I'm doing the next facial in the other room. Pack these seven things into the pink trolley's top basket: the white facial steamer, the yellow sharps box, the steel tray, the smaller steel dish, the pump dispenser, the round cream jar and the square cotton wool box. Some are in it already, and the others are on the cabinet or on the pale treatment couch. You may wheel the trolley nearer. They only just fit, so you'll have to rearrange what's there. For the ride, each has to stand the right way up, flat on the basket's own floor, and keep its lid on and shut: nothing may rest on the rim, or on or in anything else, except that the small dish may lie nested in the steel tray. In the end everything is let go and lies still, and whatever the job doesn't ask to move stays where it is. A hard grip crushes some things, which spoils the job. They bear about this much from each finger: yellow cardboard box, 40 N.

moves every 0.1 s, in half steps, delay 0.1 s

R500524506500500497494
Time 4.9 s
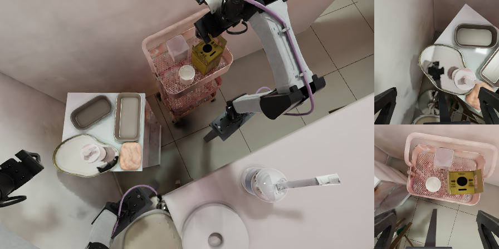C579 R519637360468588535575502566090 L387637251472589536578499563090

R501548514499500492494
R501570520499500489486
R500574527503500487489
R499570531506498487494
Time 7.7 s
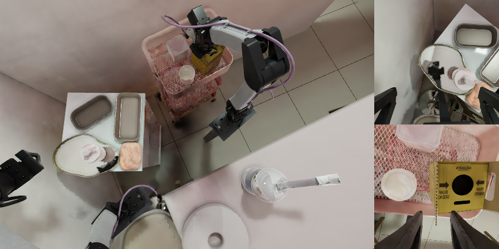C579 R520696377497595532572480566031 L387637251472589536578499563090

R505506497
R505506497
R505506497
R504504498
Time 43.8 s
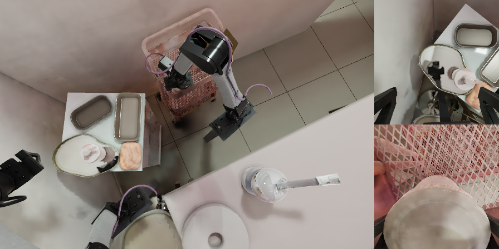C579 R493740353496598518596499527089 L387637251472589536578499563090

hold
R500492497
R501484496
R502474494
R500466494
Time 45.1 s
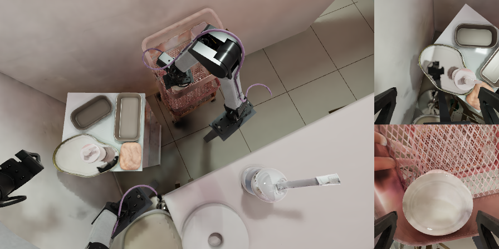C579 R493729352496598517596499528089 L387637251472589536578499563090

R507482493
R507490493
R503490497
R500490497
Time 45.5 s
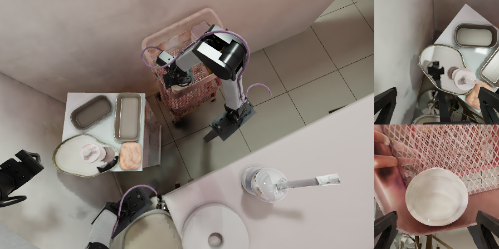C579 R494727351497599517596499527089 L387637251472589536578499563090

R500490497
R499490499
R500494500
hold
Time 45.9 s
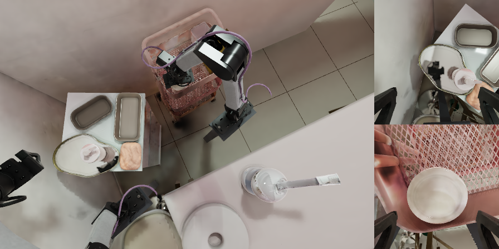C579 R494725351496598517596499527089 L387637251472589536578499563090

hold
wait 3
R489484485504486501495
R474466469508474499495
R460448454513460498490
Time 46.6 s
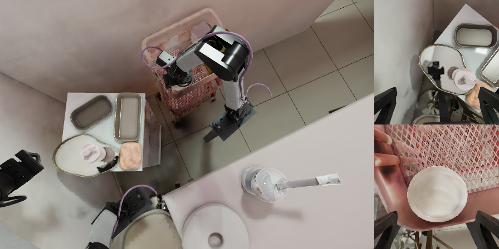C579 R493725349496598518596499529086 L387637251472589536578499563090

R452438449515454498490
R454436449518450495490
R456436450518450495490
R450432453519450493490
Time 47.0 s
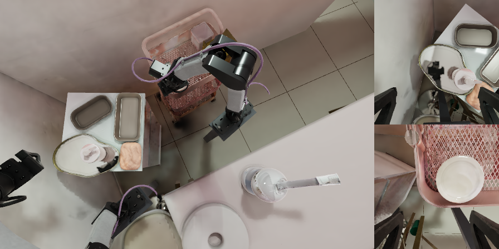C579 R486716339491597523586496551072 L387637251472589536578499563090

R449430455521450494490
R443434455521450494490
R443438455521448494490
R439444457521450494490
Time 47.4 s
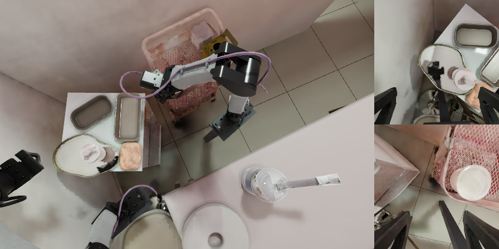C579 R479706330486595528569489571058 L387637251472589536578499563090

R438446458521450494490
R453460474515464495490
R447468475515464495490
R443474471517460493490
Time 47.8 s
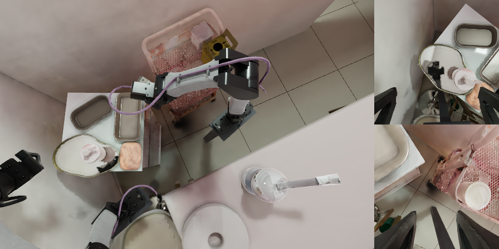C579 R470699322479593532551483584043 L387637251472589536578499563090

R449482476514466494490
R439488470514464494490
R434492469515462492491
R439494475514466494494
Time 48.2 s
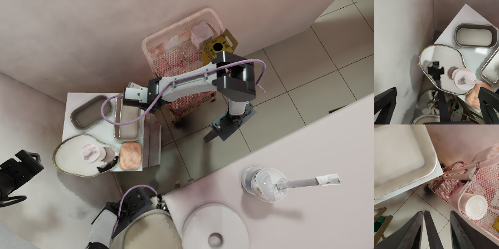C579 R463694317475591533536477590028 L387637251472589536578499563090

R433494470515462495500
R427496470517460493500
R429498474515464495500
R422502471515462495500
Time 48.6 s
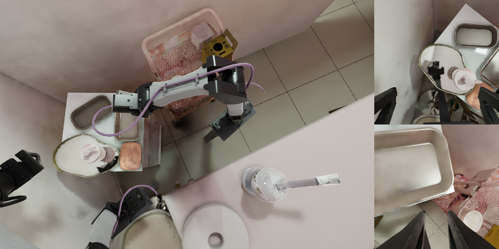C579 R453692313470589534519471594025 L387637251472589536578499563090

R420504469515462495500
R420504472515464495500
R417508470515462495500
R417510470515462495500
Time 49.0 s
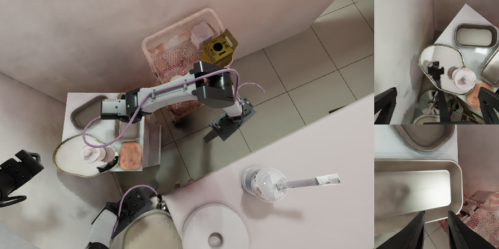C579 R442692308465587533503465594025 L387637251472589536578499563090

R419512471515464495500
R416512468515462495500
R414512467517460493500
R420514469514462494500
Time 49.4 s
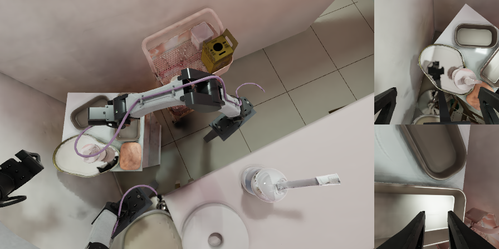C579 R430691303460586532487460591025 L387637251472589536578499563090

R420516467515460492500
R426520466515460492500
R429522466514462494500
R452524473509470492500
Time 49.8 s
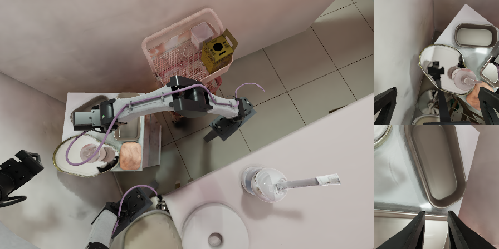C579 R417691299455584531471454584025 L387637251472589536578499563090

R469538481508474491500
R478546486507476493500
R481554486505478494500
R478554486503480497500
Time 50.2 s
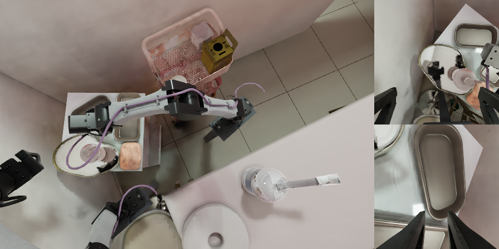C579 R414692298454584530461450578025 L387637251472589536578499563090

R479554484501482499500
R481554486500482497500
R481552486499484499500
R481550486499484499500
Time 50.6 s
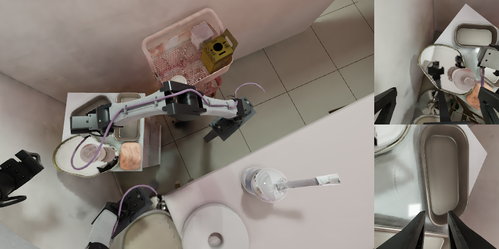C579 R413696297453583529456449574025 L387637251472589536578499563090

R481552486499484499500
R482546487499488499500
R485542490499490499500
R488538489499492499500
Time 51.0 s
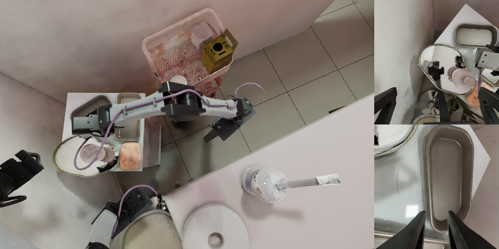C579 R412698297452583528453449572025 L387637251472589536578499563090

R488534489497492500500
R490534491496494499500
R490532491496494499500
R491528492
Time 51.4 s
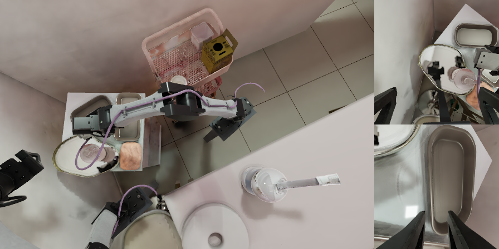C579 R411700296452583527452449571025 L387637251472589536578499563090

R493518493
R496504496
R496496499
R497496500
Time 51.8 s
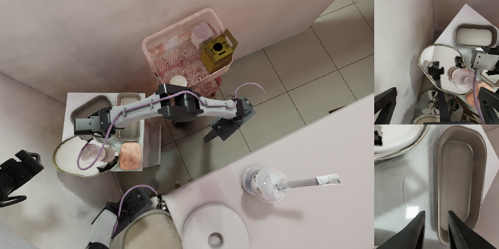C579 R411703295452584525450450571025 L387637251472589536578499563090

hold
R500496500
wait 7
R488508508
R478514513501498499500
R475520513
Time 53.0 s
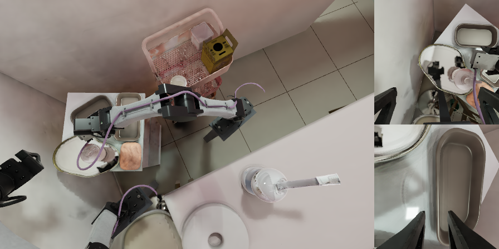C579 R409703295451583525450450570025 L387637251472589536578499563090

R484530515
R493534517
R494530516
R492526512
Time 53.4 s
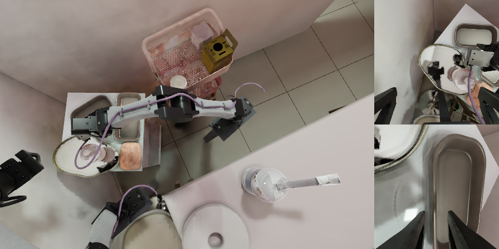C579 R406706296450583525450449570025 L387637251472589536578499563090

R492522512
R491522510499500499488
R492522512499500499488
R492518512499500499493
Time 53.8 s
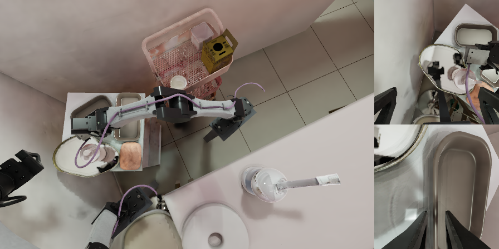C579 R405708296451584525449450570016 L387637251472589536578499563090

R494514510500500500487
R493508507500500500487
R495506506
R496506507
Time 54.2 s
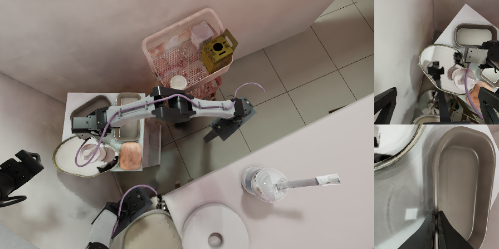C579 R405709297451584525449450570003 L387637251472589536578499563090

R498506506
R499506507
R500506506
R500506506
